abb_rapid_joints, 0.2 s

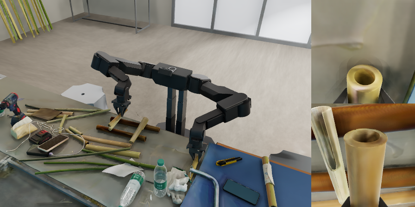R joints -117 31 106 -112 44 69 -51, 538 -134 111, 20 1 -98, -7 100 -1, 21. L joints 104 -61 -114 100 -81 -45 69, 567 395 19, 16 13 -98, -14 98 10, 24. Torso joints 160. Base. Camera 1523 689 1059, -71 -41 -56, -50 87 0
T_ROB_R: MoveAbsJ [-116.7,31.0,106.3,-111.7,43.7,69.3,-51.3], vmax, fine, tool0;
T_ROB_R: g_MoveTo 20.6;
T_ROB_L: MoveAbsJ [104.1,-61.1,-113.6,100.1,-81.4,-45.3,68.5], vmax, fine, tool0;
T_ROB_L: g_MoveTo 24.5;
Set_torso [160.0];
Set_base [0.0,0.0,0.0];

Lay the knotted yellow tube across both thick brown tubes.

T_ROB_R: MoveAbsJ [-113.4,30.1,106.3,-112.8,44.1,68.2,-48.7], vmax, fine, tool0;
T_ROB_R: g_MoveTo 2.1;
T_ROB_L: MoveAbsJ [103.9,-61.1,-113.3,100.1,-81.7,-45.2,68.6], vmax, fine, tool0;
T_ROB_L: g_MoveTo 6.2;
